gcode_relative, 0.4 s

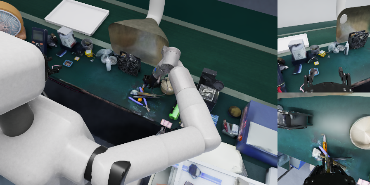R 466 -131 91, 3 35 -94, 14 -93 -34, 12. L 362 329 139, 93 -26 -27, -28 -96 -3, 70. Camera -62 -342 966, 46 23 -86, 43 -90 -1

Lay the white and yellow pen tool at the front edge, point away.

T1 G91 G1 X-26.7 Y22.8 Z4.3 A-2.1 B-5.6 C29.8 S6.1
